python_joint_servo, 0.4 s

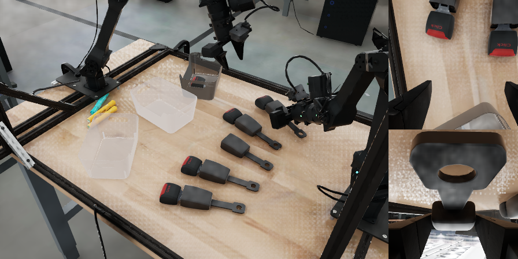R joints -42 101 25 43 -15 -8, 221 -143 36, 35 77 -53, -91 42 0, 50. L joints 28 117 111 -63 4 38, 204 32 167, 10 -33 -94, -97 18 -16, 61. Camera -647 -421 705, 62 44 -65, 58 -82 0
right.servo_j([-0.726, 1.762, 0.434, 0.752, -0.256, -0.148])
right.gripper.move(0.050)
left.servo_j([0.494, 2.049, 1.933, -1.100, 0.076, 0.672])
left.gripper.move(0.061)

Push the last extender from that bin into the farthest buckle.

right.servo_j([-0.720, 1.861, 0.438, 0.845, -0.253, -0.150])
right.gripper.move(0.009)
